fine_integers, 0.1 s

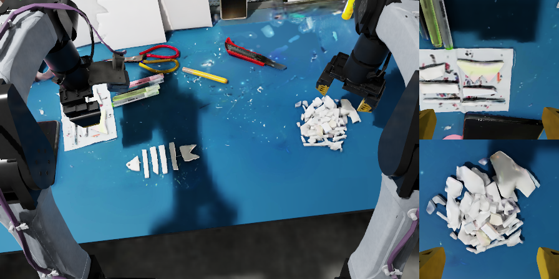R 405 -267 96, -3 1 -100, -51 -86 1, 69. L 384 281 113, -1 1 -100, -96 -29 1, 82. Camera 0 -5 719, 44 4 -90, 2 -100 -3
40470,-26698,9622,-30293,8299,486,6945,38356,28056,11264,25215,-18692,-235,8152

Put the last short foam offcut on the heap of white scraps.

40213,-26885,11023,-30395,8160,201,7046,38326,28053,11259,25202,-18690,-258,8185
